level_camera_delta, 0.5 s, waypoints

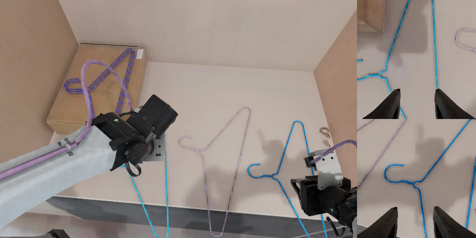R 303 576 173, -14 78 62, 98 3 18, 33. L -83 568 264, 0 91 41, 100 0 0, 33. Camera 705, 0 85 52, 100 0 0

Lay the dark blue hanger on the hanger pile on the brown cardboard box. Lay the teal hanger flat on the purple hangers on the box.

R508543491512486501490 L542550498501493501490
